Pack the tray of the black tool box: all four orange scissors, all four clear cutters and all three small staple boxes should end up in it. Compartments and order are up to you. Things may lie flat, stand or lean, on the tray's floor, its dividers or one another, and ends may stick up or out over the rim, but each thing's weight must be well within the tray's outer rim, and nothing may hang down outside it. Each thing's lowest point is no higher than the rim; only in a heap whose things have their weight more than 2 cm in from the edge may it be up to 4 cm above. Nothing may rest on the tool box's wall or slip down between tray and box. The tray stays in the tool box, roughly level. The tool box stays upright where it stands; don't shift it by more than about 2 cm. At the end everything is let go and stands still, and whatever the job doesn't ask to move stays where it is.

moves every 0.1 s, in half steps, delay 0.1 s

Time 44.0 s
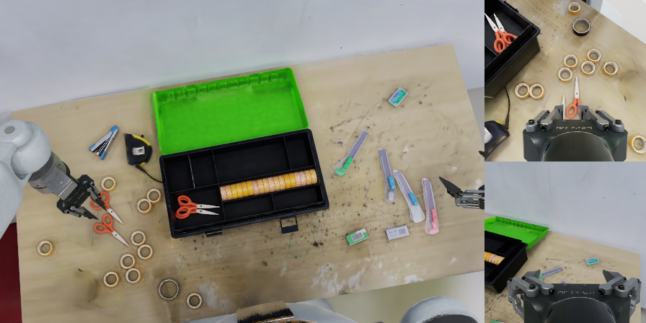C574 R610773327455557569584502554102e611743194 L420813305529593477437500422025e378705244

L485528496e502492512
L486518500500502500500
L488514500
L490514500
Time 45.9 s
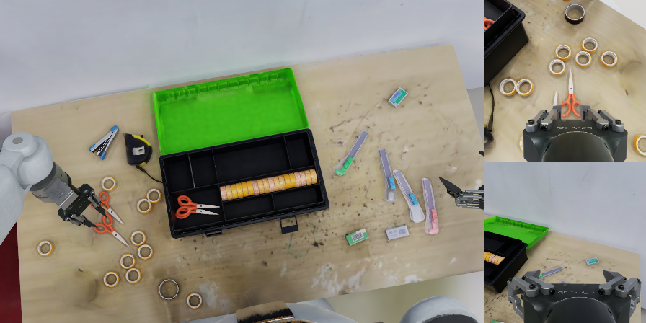C574 R610773327455557569584502554102e611743194 L418825302529593476435501424030e379705246

L512526490
L512528486
L508524489
L505518493
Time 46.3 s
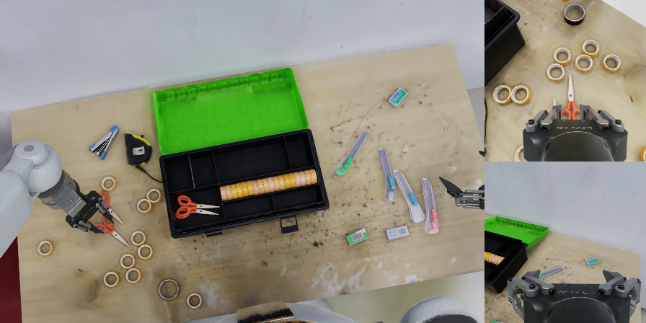C574 R610773327455557569584502554102e611743194 L420830300529593476434501425030e379707246

L503514496
L501514496
L501514496
L501514496
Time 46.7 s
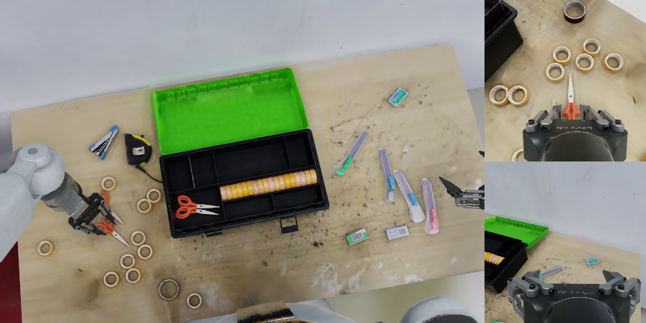C574 R610773327455557569584502554102e611743194 L421832299529593476435501424030e380708247

L503514496
L501514496
L501508496
L500504498
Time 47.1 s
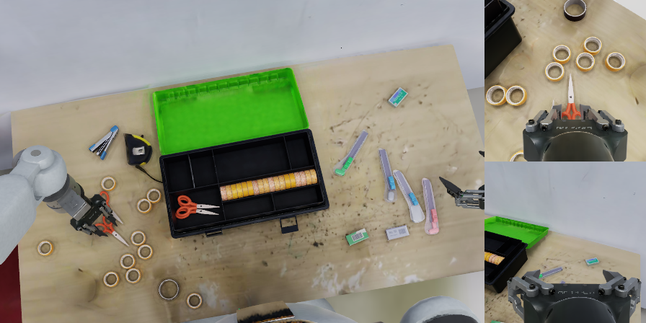C574 R610773327455557569584502554102e611743194 L421834299529593476435501424030e380709247

hold
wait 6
L498500500500500500470
L498500500500500500470
L500500500500500500480
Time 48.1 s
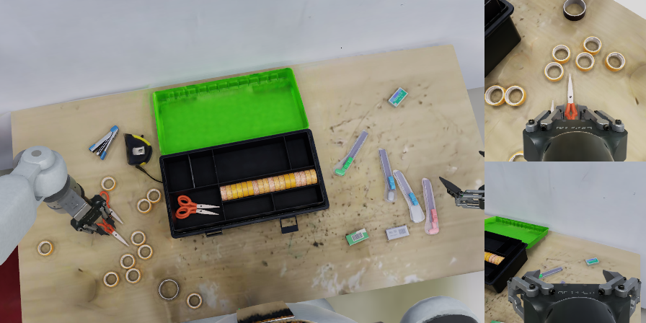C574 R610773327455557569584502554102e611743194 L421835299528593476434500424019e380709248

L500500500500500500484
L500500500500500500484
L500500500500500500484
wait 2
L500488500
L500478500
L500454502
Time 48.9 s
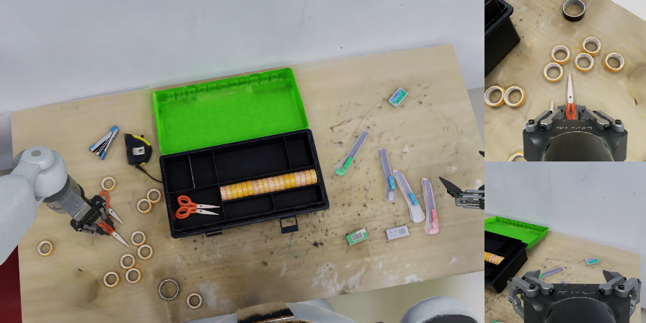C574 R610773327455557569584502554102e611743194 L421834298528593476434500424017e380709247

L501436504
L503426507
L506422503
L504452503
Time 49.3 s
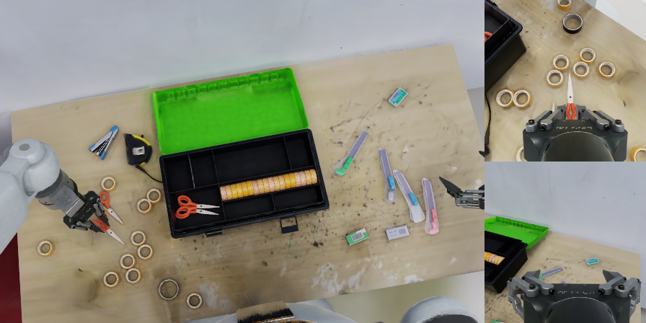C574 R610773327455557569584502554102e611743194 L421821298528593475435500424017e378704244

L504484503
L502498498
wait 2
L520482503498494500490
L538466506498486500490
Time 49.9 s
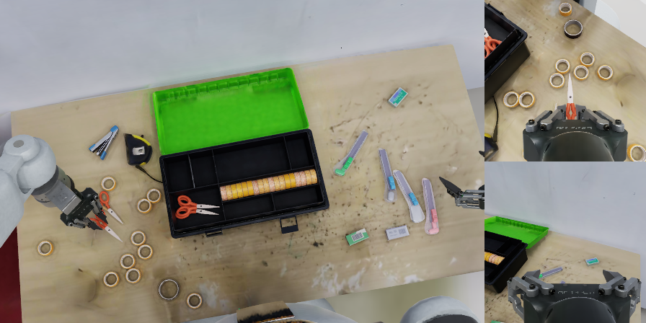C574 R610773327455557569584502554102e611743194 L421817299529593476436500424017e376702242

L556448515502476500490
L564438516502470500490
L574436516502470498490
L576440516500468498490
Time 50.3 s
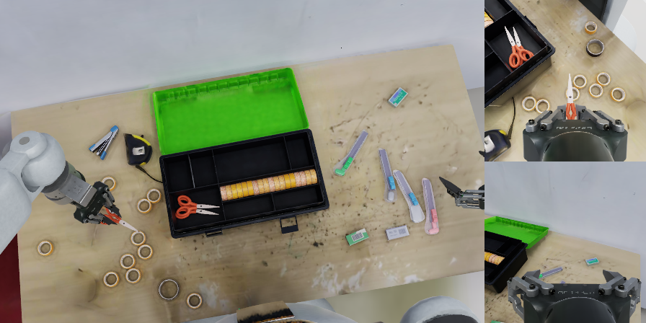C574 R610773327455557569584502554102e611743194 L431809301532593481449499414017e376700241

L574460516500468500490
L572476518502472500490
L559486509502480498490
L559492509500480498490
